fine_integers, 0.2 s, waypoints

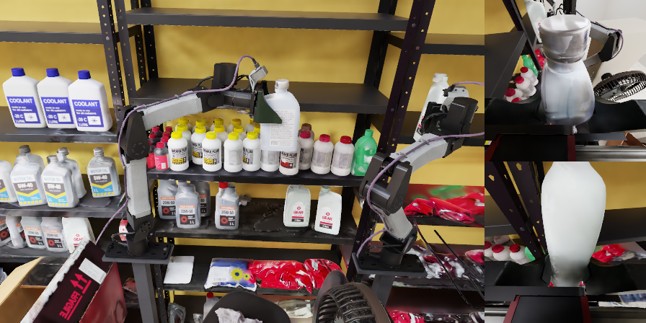R 267 -550 594, 99 -13 3, -13 -99 0, 53. L 185 -34 628, -15 -99 -7, -99 15 -3, 63. Camera -806 45 986, 88 3 -47, 4 -100 2
26683,-55014,59358,21178,-1395,21888,5340,18465,-3415,62836,11275,-13472,10934,6290

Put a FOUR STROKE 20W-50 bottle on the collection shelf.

27287,-57386,60694,20887,-2110,21573,2045,18128,-5576,61389,11212,-13771,9881,2345
